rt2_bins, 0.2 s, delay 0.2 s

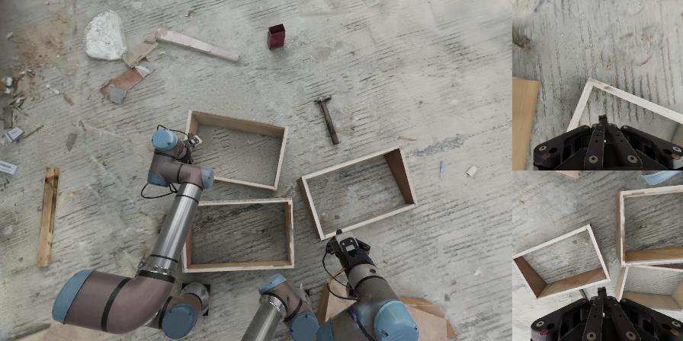R 373 -306 407, 47 0 -88, 1 100 0, 0. L 656 292 122, 0 0 -100, 97 25 0, 0. Camera 439 -37 1120, 18 1 -98, 5 -100 0

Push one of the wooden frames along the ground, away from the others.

0 147 124 131 132 134 127 255 128 128 128 128 128 128 255
